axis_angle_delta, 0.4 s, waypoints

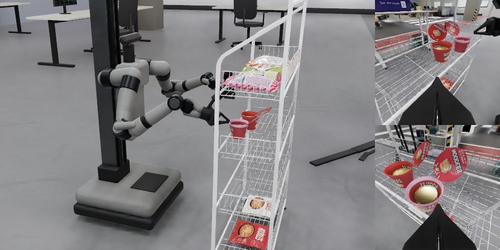R 611 -189 -169, 78 50 -38, 53 -85 -1, 0. L 548 178 -164, 67 -72 -21, -73 -68 -1, 0. Base. Camera 1022 -1833 427, -32 88 -34, 94 34 0

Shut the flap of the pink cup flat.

right position: 9.6 -6.1 -1.8; rotation: -0.04 -0.58 0.81 1.6
